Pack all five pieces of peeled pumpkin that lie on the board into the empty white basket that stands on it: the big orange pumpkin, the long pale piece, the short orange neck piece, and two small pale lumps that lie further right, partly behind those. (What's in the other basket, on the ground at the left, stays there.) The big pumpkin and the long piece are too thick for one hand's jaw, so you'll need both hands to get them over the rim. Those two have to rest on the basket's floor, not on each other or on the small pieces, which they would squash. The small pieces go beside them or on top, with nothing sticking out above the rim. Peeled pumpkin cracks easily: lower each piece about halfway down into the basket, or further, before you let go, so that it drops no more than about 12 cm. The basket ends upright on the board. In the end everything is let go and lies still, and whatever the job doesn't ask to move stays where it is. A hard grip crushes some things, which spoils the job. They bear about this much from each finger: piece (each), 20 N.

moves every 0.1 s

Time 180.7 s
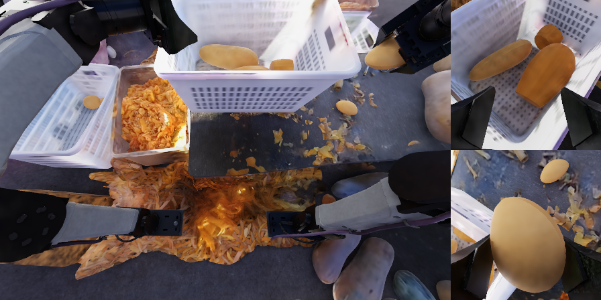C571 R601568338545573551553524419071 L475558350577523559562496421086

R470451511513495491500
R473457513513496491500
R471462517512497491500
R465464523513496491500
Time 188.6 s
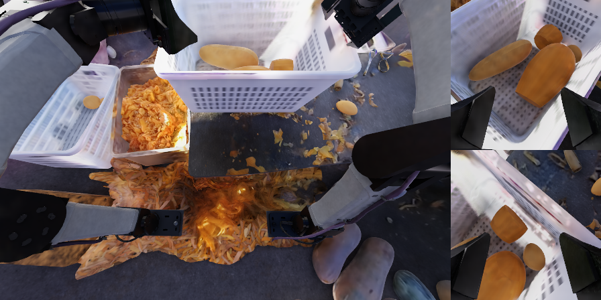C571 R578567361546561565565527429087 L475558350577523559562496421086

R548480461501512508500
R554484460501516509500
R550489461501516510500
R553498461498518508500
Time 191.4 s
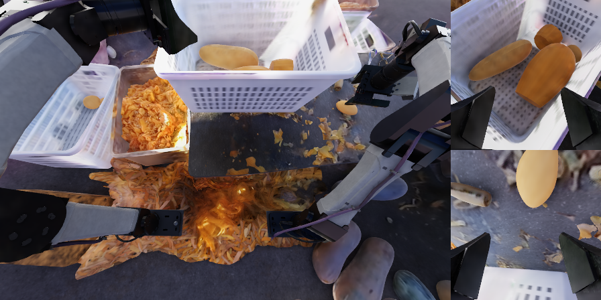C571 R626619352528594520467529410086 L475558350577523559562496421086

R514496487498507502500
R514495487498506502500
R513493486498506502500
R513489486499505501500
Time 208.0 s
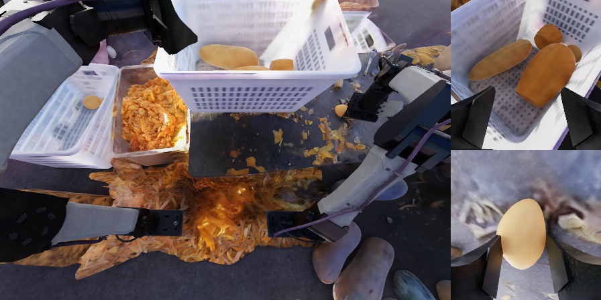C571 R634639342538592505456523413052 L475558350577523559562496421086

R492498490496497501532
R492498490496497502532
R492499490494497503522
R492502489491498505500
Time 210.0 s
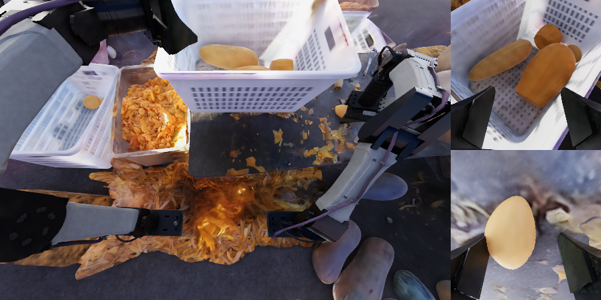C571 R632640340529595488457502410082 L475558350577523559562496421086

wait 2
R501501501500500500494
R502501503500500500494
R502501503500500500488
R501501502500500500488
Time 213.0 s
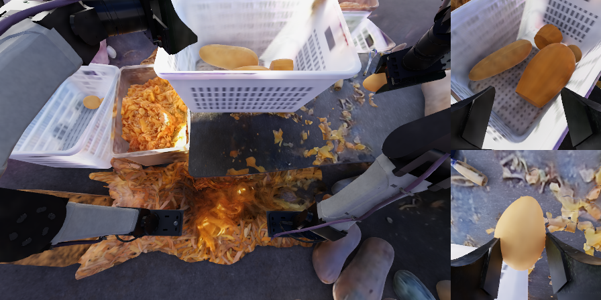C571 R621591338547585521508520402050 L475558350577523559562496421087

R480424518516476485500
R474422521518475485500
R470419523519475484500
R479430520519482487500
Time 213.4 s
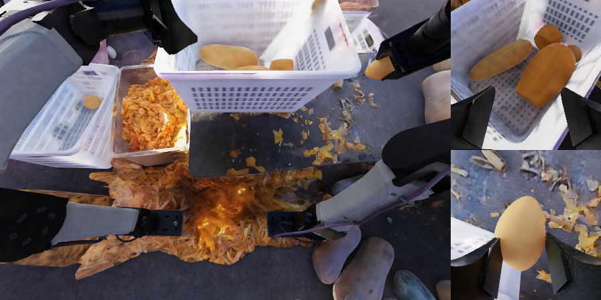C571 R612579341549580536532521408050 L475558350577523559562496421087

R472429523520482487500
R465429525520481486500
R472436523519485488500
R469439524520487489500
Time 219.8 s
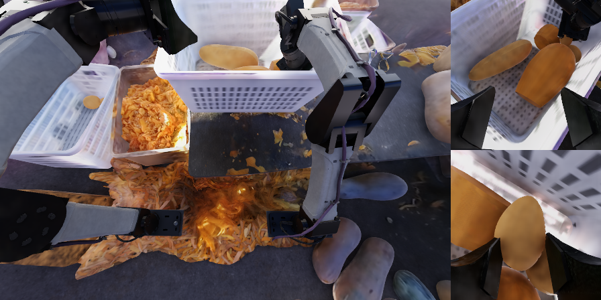C571 R564614366554577534549504413050 L475558350577523559562496421087

R500497500501500500521
R500499499500500500521
R500501499500500500514
R500506498
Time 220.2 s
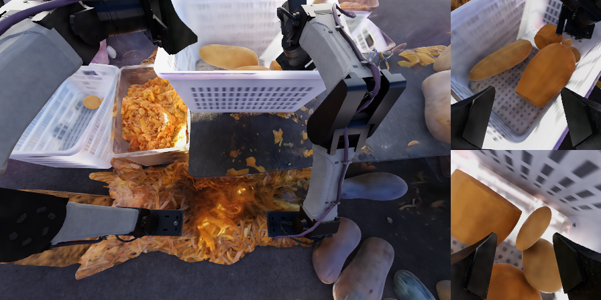C571 R564612366554576536549506413070 L475558350577523559562496421087

R500509498
R500510498
R498499503500496499500
R497488506501491498500
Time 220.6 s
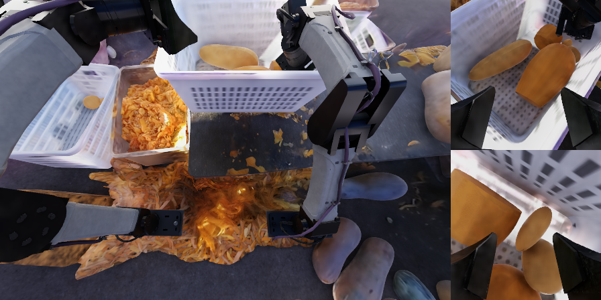C571 R564612366554576536550506414070 L475558350577523559562496421087

R497470510504485496500
R496457512505480495500
R497448510506476495512
R496446509506474495512
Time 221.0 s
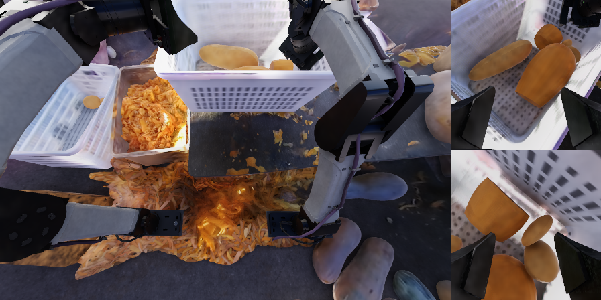C571 R564597368551570550564508423078 L475558350577523559562496421087

R498447503505472495513
R501449500504472495506
R505452494503471495500
R509453491503471495500
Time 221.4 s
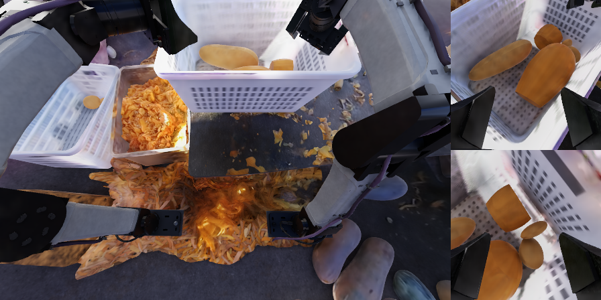C571 R565578365541563566581509442086 L475558350577523559562496421087

R513456486503471495500
R513457484504470496500
R512464485504471496500
R511471488504473497500
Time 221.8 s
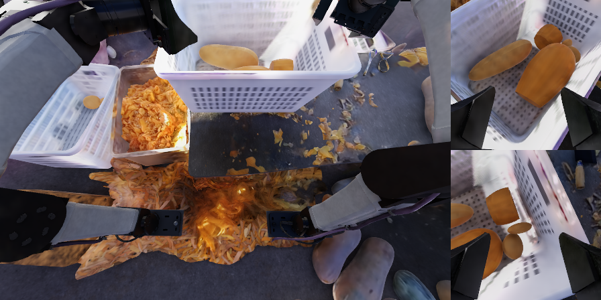C571 R572562356528558576592506461086 L475558350577523559562496421087

R504486497502479498500
R497498505501485500500
R493507510500489501500
R494508511500492502500
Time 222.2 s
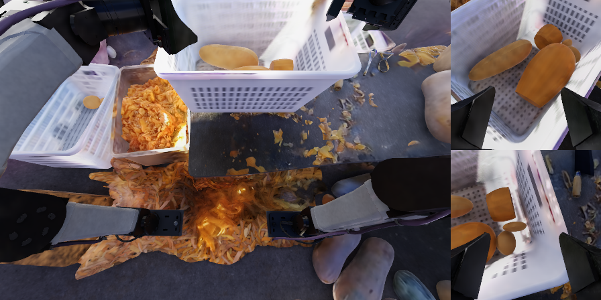C571 R574559353522557579595505470086 L475558350577523559562496421087

R495507511500493502500
R495505511501494502500
R496505510501496501500
R499506509
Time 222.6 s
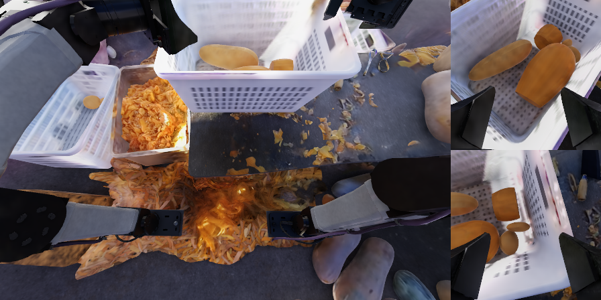C571 R572558355517556581597506475086 L475558350577523559562496421087

R501508507
R502509505
R502510503
R501507501
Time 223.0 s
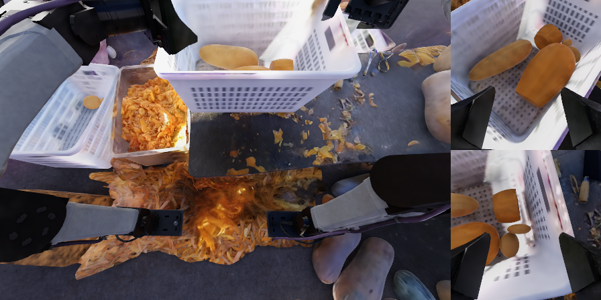C571 R572560356516556581597506476086 L475558350577523559562496421087

R501503499
hold
hold
hold
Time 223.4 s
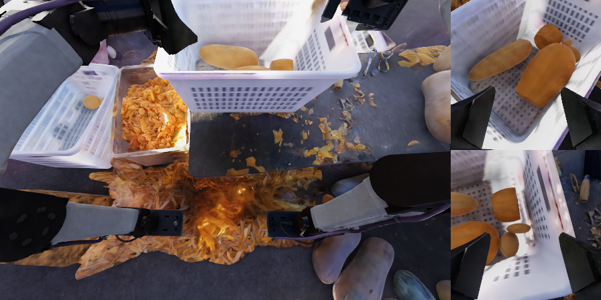C571 R572560356516557581597506476086 L475558350577523559562496421087

hold
hold
hold
hold
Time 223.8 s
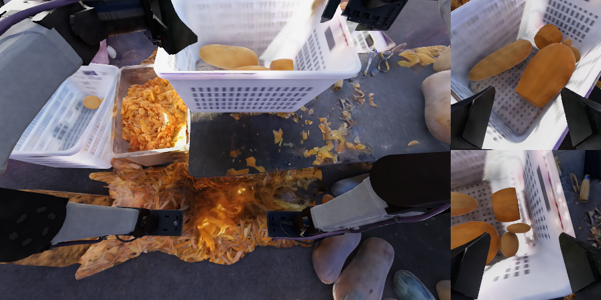C571 R572561356516557581597506476086 L475558350577523559562496421087

hold
hold
hold
hold
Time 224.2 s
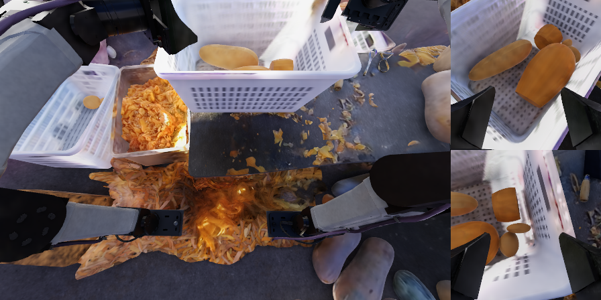C571 R572561356516557581597506476086 L475558350577523559562496421087

done
